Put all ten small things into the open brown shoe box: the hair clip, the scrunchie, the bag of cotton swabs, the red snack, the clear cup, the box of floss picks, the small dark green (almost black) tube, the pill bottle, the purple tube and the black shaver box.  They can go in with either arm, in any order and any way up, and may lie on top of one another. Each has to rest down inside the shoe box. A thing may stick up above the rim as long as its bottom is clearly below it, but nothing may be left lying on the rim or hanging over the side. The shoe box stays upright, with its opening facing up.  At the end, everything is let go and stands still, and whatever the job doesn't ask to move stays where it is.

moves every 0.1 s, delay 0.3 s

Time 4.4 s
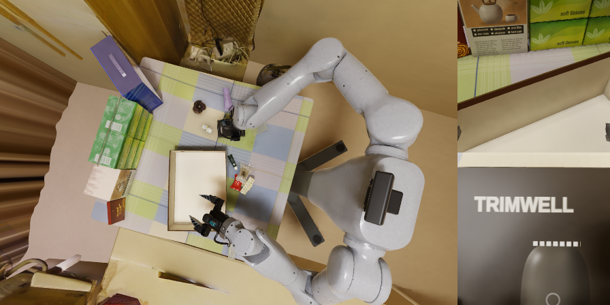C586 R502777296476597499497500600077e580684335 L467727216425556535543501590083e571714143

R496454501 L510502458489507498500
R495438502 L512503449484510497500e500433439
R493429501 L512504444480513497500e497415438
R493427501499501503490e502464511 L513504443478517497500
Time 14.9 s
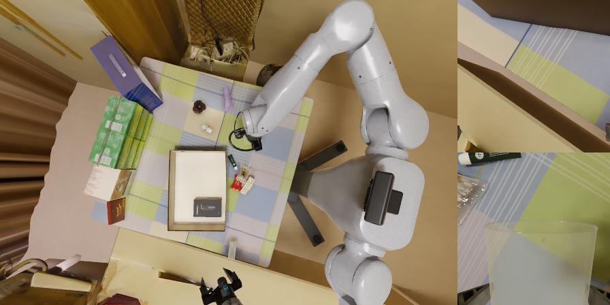C586 R521740278500600492477508597051e570639333 L484731151459587526590534527082e584668112

R457501441497507499490
R457502441497506499490e468524453
R459504443497505500490e473531453
R462506442496506499490
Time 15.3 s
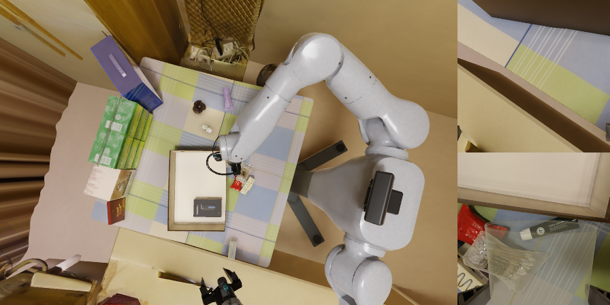C586 R503740255500599488488512599051e551640314 L484731151459587526590534527082e584668112

R471521455497505499490
R478535465498504499490e490548463
R492552482499504498490e498556478
R501561489497504497490
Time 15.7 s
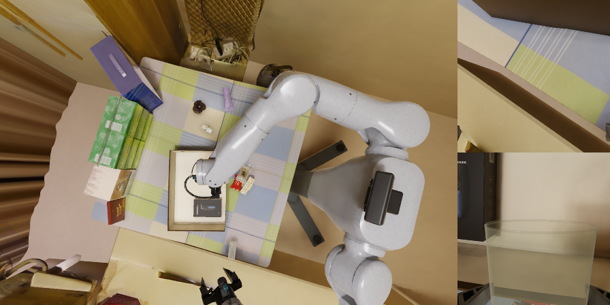C586 R486741234499599483497517599051e541650296 L484731151459587526590534527082e584668112

R504556497498503498490
R504548500
R503535499e506527488
R503527499e505522489
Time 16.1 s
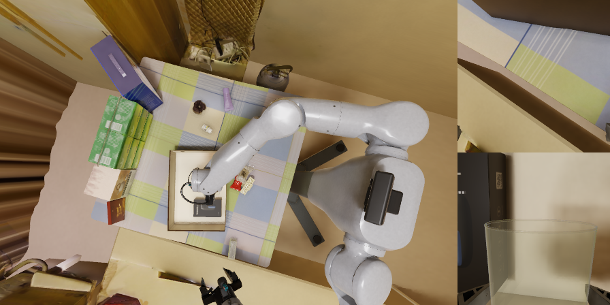C586 R482761227499598481502519598051e539668286 L484731151459587526590534527082e584668112

R502519498
R501515500
R501508501
R501503500
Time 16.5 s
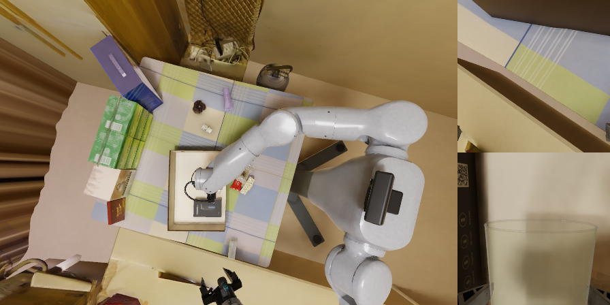C586 R482774227499598481503519598051e541677281 L484731151459587526590534527082e584668112

hold
hold
hold
hold
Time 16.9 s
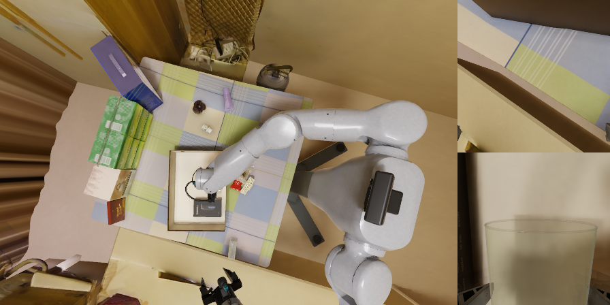C586 R482776227499598481503519598051e541679279 L484731151459587526590534527082e584668112

R500500501500500500520 L500500500500500500483
R500500501500500500520 L500500500500500500483
R500500500500500500516 L506500514498501500490
R500499501 L511500528496502500500
R500485503 L519501548493506500500
R499470505 L523501560490508500500
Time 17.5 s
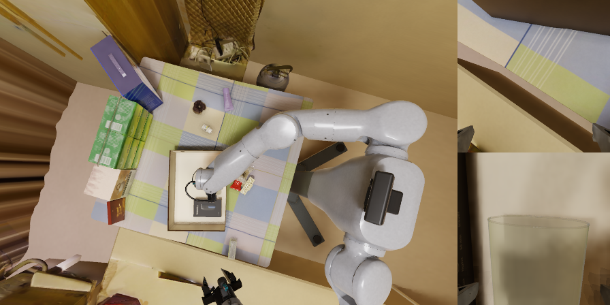C586 R482777227499598481503519598068e541679280 L484731151459588526590534528067e584668112

R495451513502487504500 L527501568488511499500
R494441521505475508500 L527502569486513499500
R491445530507469510500 L527504569485515498500
R491454536508467509500 L527507568484516497500
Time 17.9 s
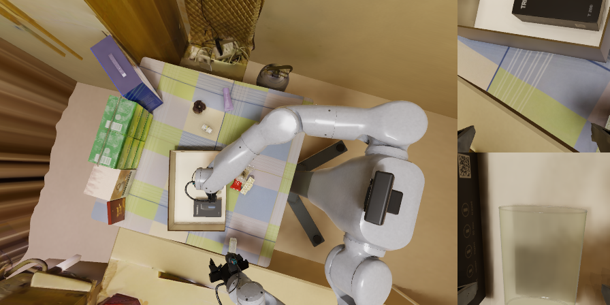C586 R483769228500598482499518598069e541674284 L491731170460590517591537519066e577665113

R492467540508468507500 L526511566482515497500
R492475542508468507500 L525513559474513499500e385394637
R492482550512465507500e504455506 L528521563469515499500e395414669
R493486550512464505500e505458502 L532528572467517499500e414437694
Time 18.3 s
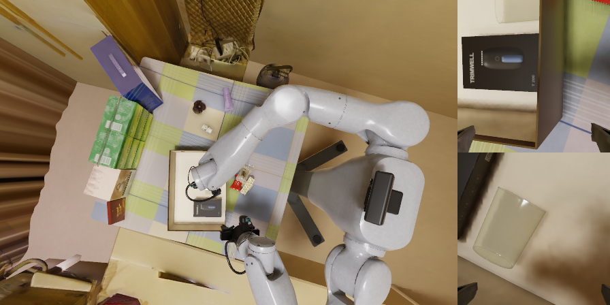C586 R481750239495599490454507588069e540659294 L502733198467593514594534497066e548650121

R493491550513464504500 L537534583468519498500e441464704
R493494548513465504500 L541538591472521497500e474488699
R494497542512467502500 L543539591479519496500e502507672
R495498541512468501500 L540536585484516496500e522517640
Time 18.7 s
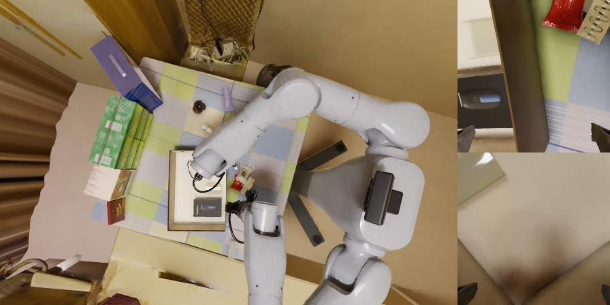C586 R479745253490599497421494562069e541645296 L507736212471596500594528483066e523630148

R494498542513467501500 L530527563491511497500e527518591
R494498543513467500500 L516516540496506499500
R494498544513468498500 L506508517
R494499546514469498500 L503504506e515493517
